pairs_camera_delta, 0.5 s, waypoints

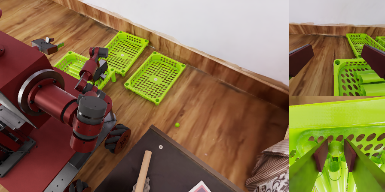R -316 -113 1450, 0 54 84, -51 72 -47, 28. L -626 -389 1433, 49 -47 73, 86 42 -30, 92. Camera 1229, 0 -57 -82

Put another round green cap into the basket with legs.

R: position x=+0 y=+9 z=+13 rotation rx=+0.2 ry=+0.0 rz=+0.1 grip=-28
